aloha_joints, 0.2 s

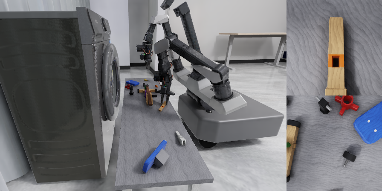R joints 5 87 -40 19 -1 -3, 236 -317 474, 1 0 -100, 13 -99 0, 37. L joints -58 137 -62 7 31 -114, 184 75 316, 12 20 -97, 84 -54 0, 19. Camera 451 1023 770, -12 -92 -37, -99 13 -1
[-1.006, 2.390, -1.087, 0.127, 0.538, -1.991, 0.21, 0.093, 1.520, -0.704, 0.332, -0.025, -0.055, 0.42]

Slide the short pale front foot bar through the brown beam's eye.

[-1.006, 2.391, -1.089, 0.130, 0.538, -1.991, 0.00, 0.093, 1.520, -0.704, 0.332, -0.025, -0.055, 0.43]
